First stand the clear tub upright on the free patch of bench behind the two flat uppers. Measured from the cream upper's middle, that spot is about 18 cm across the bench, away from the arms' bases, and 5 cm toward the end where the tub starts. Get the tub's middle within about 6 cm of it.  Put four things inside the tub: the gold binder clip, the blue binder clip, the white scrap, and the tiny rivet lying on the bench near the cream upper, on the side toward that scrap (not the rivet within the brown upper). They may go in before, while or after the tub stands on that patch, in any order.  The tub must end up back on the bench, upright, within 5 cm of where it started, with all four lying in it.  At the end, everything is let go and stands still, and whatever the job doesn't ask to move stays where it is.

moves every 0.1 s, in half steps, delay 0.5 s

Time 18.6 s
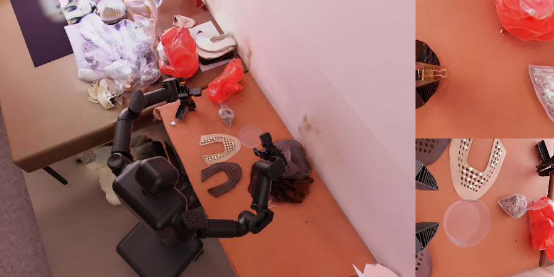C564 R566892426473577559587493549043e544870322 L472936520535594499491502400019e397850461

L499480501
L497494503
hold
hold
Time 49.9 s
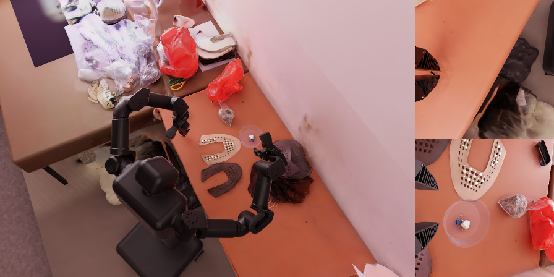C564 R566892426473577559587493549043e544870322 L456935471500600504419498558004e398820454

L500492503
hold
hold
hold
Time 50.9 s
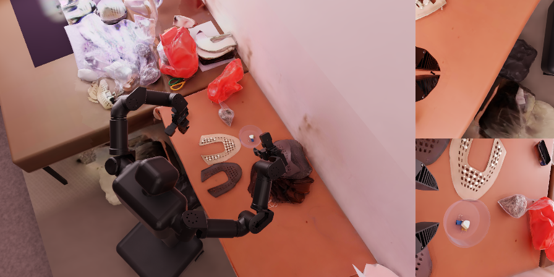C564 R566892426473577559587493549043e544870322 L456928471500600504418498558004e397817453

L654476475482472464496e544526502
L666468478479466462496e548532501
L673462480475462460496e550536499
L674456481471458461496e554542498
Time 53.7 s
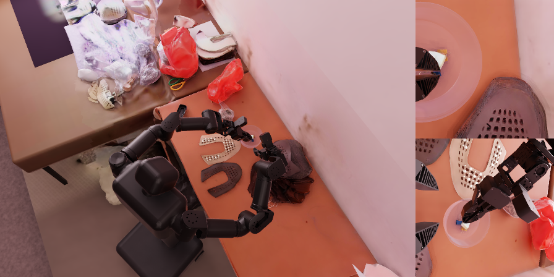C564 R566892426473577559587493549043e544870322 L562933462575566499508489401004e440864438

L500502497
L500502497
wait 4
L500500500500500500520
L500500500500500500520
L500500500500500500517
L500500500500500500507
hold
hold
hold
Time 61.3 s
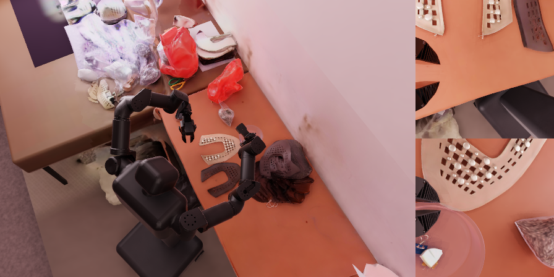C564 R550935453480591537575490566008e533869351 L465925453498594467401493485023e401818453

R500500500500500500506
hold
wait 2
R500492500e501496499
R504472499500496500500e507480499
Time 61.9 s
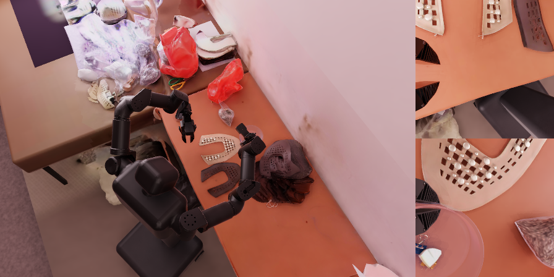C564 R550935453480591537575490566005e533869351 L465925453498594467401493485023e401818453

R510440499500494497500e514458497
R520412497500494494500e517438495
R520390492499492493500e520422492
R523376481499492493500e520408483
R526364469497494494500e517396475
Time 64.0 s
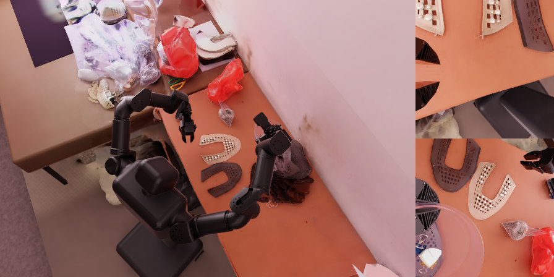C564 R559849416476591534576496565006e535807322 L465925453498594467401493485023e401818453

R513502490500504500500e503502489
R551506464501514496500e508506468
R606516425504526490500e515512438
R644530385504536487500e517522411
R665548348503544486500e518534393
R665574320503548489500e514552380
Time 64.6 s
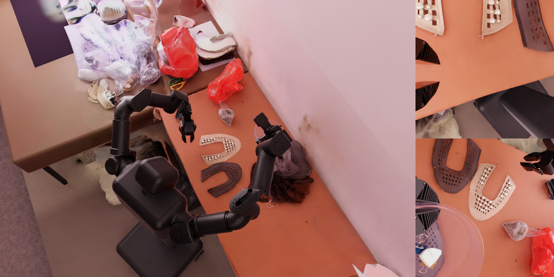C564 R559848415476591534576497565006e535807319 L465925453498594467401493485023e401818453

R648604303502548493500e509570377
R621636301500546497500e503588380
R586662316500542500500e496604390
R547684345501534504500e489616405
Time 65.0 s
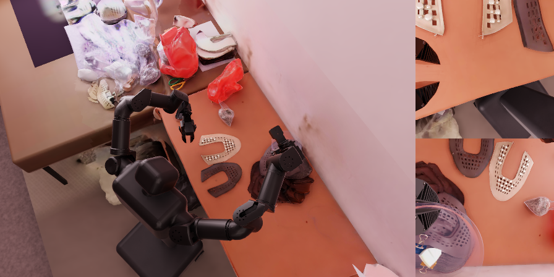C564 R583853397491591539587488548006e537811306 L465925453498594467401493485023e401818453

R513692384501526507500e483620425
R487686426503518509500e479618447
R468666467503512509500e479610467
R461638488504508507500e480594480
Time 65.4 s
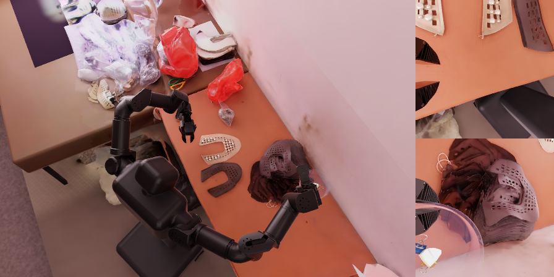C564 R612876356510591540597482515006e538826282 L465925453498594467401493485023e401818453

R462606515506502506500e485574493
R474562511e490544498
R491518508e497516500
R499502504
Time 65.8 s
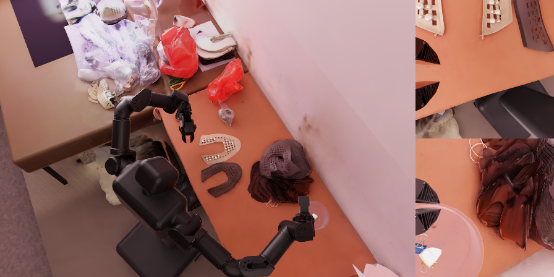C564 R615914334514591539599486497006e535849268 L465925453498594467401493485023e401818453

hold
hold
hold
R501504501
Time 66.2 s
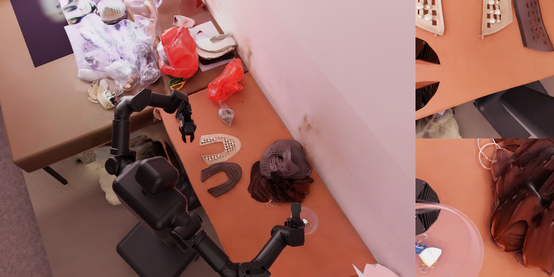C564 R609932334511591540599490494006e532862265 L465925453498594467401493485023e401818453

R500506500
R500510500
R500510500e507474502
R500508500e507466502
R502506493
R499506496
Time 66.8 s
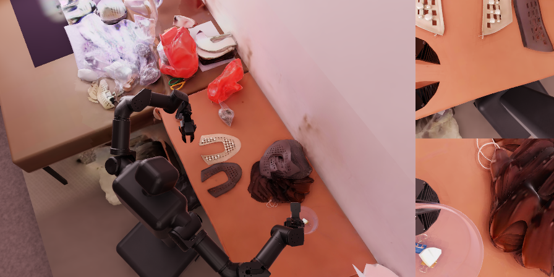C564 R609933335512591540599490494006e532862266 L465925453498594467401493485023e401818453

R500502497
hold
hold
hold
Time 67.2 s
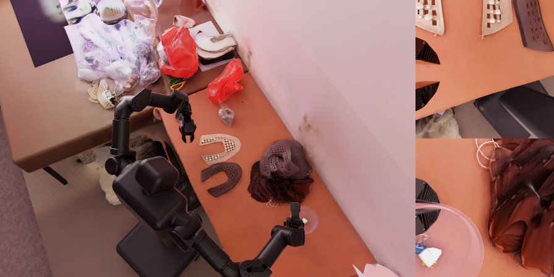C564 R609934335512590541599489494006e533859266 L465925453498594467401493485023e401818453

hold
hold
R499502499500500500538
R499500499500500500538
R499498501500500500530e504484501
R500498503500500500512e504482501
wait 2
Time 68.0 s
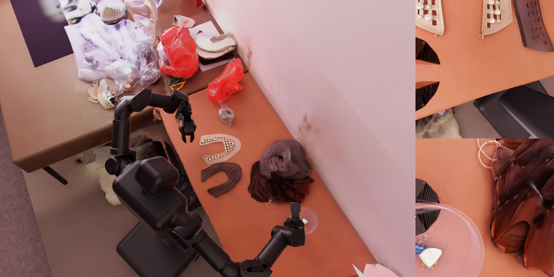C564 R609934335512591540599489494010e533858266 L465925453498594467401493485023e401818453

hold
hold
hold
hold
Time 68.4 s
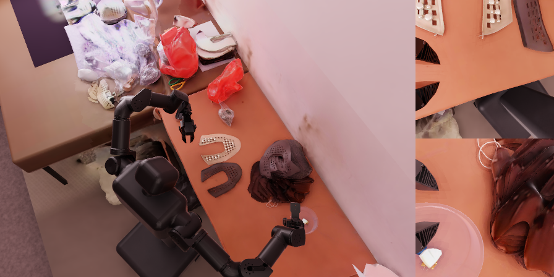C564 R609935335512591540599490494043e534856266 L465925453498594467401493485023e401818453

R502486493494498500500e503488503
R502452473475492500500e511456511
R503410455456490498500e517420520
R506380455449490494500e514410528
R505380456456496492500e507414527
R503414477473500493500e501440518
R499468490489500497500e500476508
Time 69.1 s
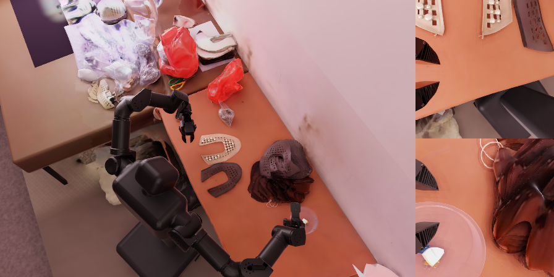C564 R609932333511593536599490496043e534853267 L465925453498594467401493485023e401818453

R496498496
R497502497
hold
hold
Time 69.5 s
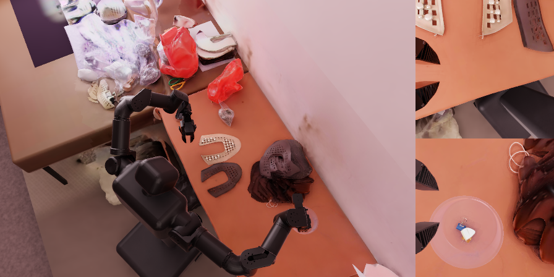C564 R611910324514599506599486504043e537838271 L465925453498594467401493485023e401818453

hold
hold
hold
hold
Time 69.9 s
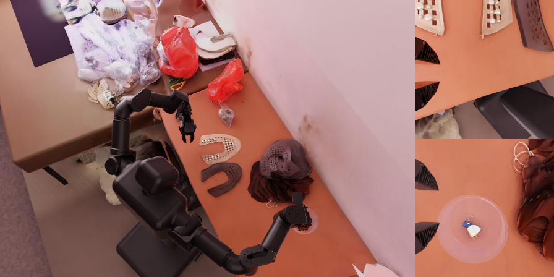C564 R611907323515599503599485504043e537835272 L465925453498594467401493485023e401818453

hold
hold
hold
hold
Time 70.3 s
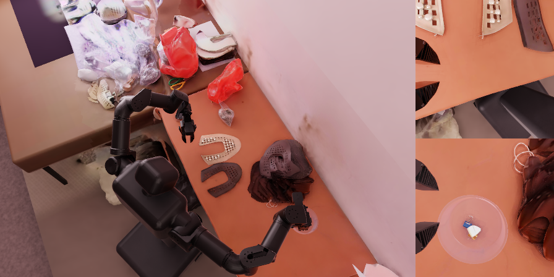C564 R611907323514599503599486505043e537835272 L465925453498594467401493485023e401818453

hold
hold
hold
hold
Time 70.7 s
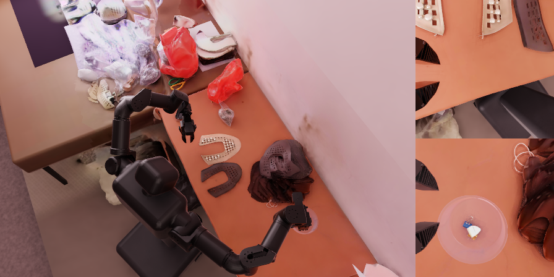C564 R610907323514599503599486505043e537835272 L465925453498594467401493485023e401818453

done
